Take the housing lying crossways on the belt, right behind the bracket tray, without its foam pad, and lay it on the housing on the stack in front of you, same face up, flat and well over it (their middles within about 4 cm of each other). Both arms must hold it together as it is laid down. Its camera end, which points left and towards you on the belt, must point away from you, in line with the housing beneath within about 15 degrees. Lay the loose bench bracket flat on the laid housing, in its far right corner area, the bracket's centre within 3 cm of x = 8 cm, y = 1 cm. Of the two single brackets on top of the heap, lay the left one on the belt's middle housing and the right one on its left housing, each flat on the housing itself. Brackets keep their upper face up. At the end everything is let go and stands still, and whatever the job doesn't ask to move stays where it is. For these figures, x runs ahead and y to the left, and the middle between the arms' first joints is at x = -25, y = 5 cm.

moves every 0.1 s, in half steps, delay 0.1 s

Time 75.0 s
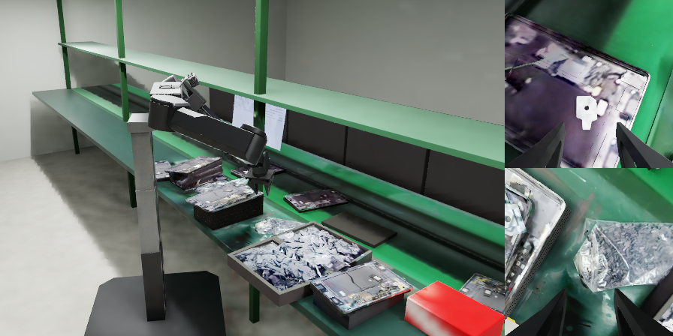C520 R510677653513597522593496464043e498592575 L489694795560574469455500411045e415596818

R540516424504522495500
R537514435505518497500
R538514439512516494500
R547520412511524493500
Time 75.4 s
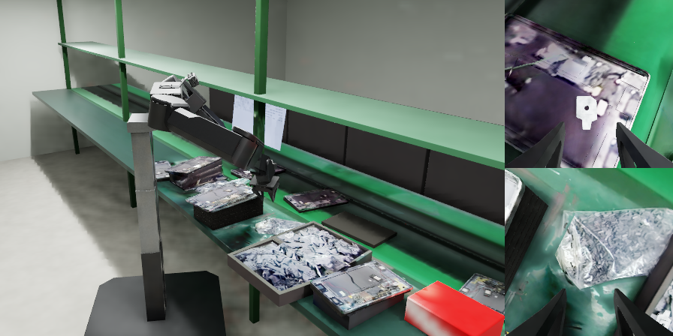C520 R517679643519593530589497455043e490592566 L489694795560574469455500411045e415596818

R538518420504522495500
R536516429504520495500
R537514435511518493500
R542520411509524495500
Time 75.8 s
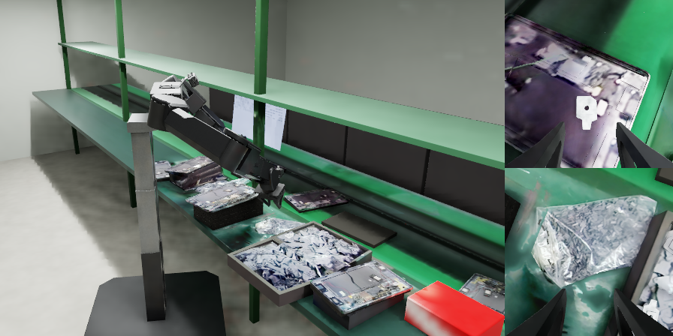C520 R523681634525590535585497447043e484592560 L489694795560574469455500411045e415596818

R533518416502522497500
R534514425505520497500
R536512432511520496500
R540520411508524496500
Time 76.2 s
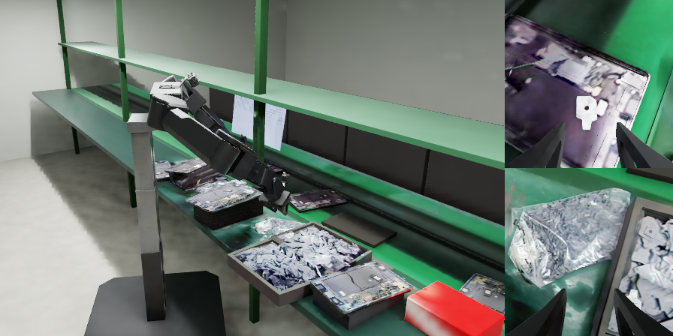C520 R528684624531586540579500439043e479592556 L489694795560574469455500411045e415596818

R533518416504522495500e467508477
R521524438501516498500e480514487
R515528458501512498500
R515530458500510497500
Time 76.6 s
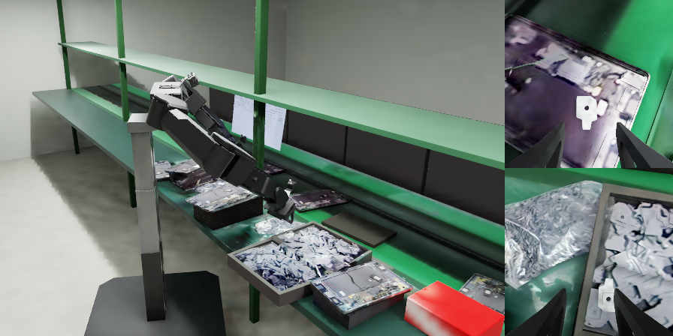C520 R532688615536584540574500432043e477594554 L489694795560574469455500411045e415596818

R513524467501508498500
R510522467500508500500
R507520475497506500500
R505520481
